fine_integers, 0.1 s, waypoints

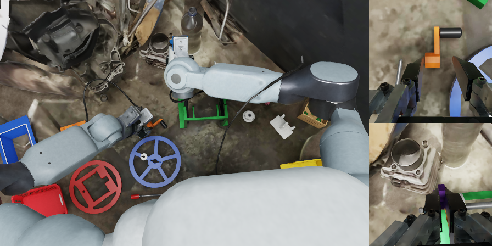R 559 26 220, 56 -1 -83, -6 -100 -3, 7. L 359 162 69, 23 -35 -91, -83 -56 0, 35. Camera 104 48 1194, 22 -2 -98, -9 -100 0
55893,2626,22048,-29912,1051,-9099,695,35924,16242,6901,25476,-13500,5613,3514

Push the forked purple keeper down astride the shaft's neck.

55804,2604,22078,-29964,1013,-9020,0,35935,16276,6816,25466,-13491,5691,3362
